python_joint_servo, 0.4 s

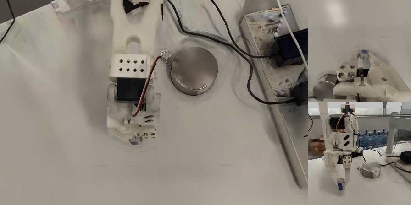R joints 28 38 -31 74 97, 250 -124 57, 14 -8 -99, -40 -92 1, 15. Camera 355 -151 663, -23 11 -97, 43 90 0
arm.servo_j([0.489, 0.671, -0.533, 1.296, 1.694])
arm.gripper.move(0.015)

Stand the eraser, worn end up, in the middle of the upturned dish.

arm.servo_j([0.147, 0.015, 0.257, 1.164, 1.696])
arm.gripper.move(0.000)
